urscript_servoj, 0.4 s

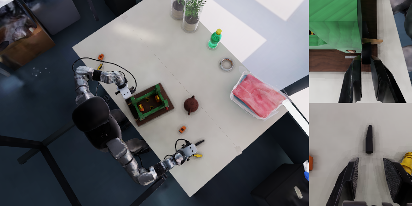R joints -2 -62 3 12 64 27 3, 312 -358 29, 78 -9 -61, -12 -99 0, 35. L joints -30 69 -40 -27 -19 27 -61, 190 91 42, -9 -59 -80, -99 16 -1, 13. Camera 107 -282 1257, 15 21 -97, 79 -61 -1
servoj([-0.0288, -1.0816, 0.0479, 0.2035, 1.1101, 0.4775, 0.0567]) # right
rq_move(146) # right
servoj([-0.5174, 1.2018, -0.7054, -0.4702, -0.3343, 0.4753, -1.0731]) # left
rq_move(216) # left

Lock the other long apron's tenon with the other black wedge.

servoj([-0.0314, -1.0824, 0.0424, 0.1990, 1.1136, 0.4799, 0.0473]) # right
rq_move(145) # right
rq_move(255) # left
